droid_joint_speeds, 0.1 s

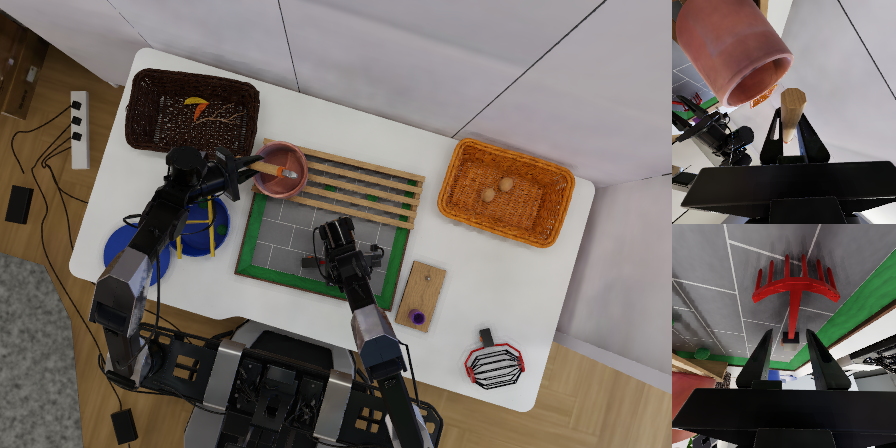R joints 36 147 -118 56 16 109, 351 -32 40, -7 26 -96, -96 -29 -1, 46. L joints -6 126 -91 1 -36 -117, 516 166 215, 58 -67 -47, 78 27 57, 19. Camera 395 -37 1415, 3 1 -100, 27 -96 0

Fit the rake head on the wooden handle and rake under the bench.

[0.01, -0.05, 0.19, -0.19, -0.01, -0.04, 0.99, 0.00, 0.00, 0.00, 0.00, 0.00, 0.00, 1.00]
